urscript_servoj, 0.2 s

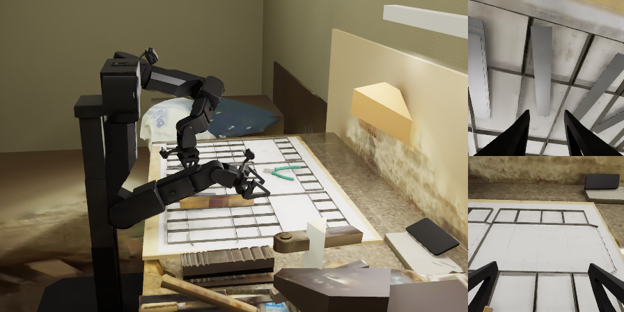R joints 2 5 -3 -113 -4 0 43, 442 -240 108, 93 -3 -37, -2 -100 2, 100. L joints 69 -20 -107 118 42 -62 -72, 216 67 56, 6 2 -100, -22 98 1, 38. Camera 129 -1758 781, 13 93 -34, 99 -14 0
servoj([0.0305, 0.0898, -0.0466, -1.9734, -0.0766, -0.0051, 0.7504]) # right
rq_move(1) # right
servoj([1.2078, -0.3470, -1.8631, 2.0630, 0.7346, -1.0755, -1.2584]) # left
rq_move(157) # left

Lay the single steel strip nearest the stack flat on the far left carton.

servoj([1.1660, -0.3408, -1.8658, 2.0216, 0.6589, -1.0955, -1.2181]) # left
rq_move(158) # left
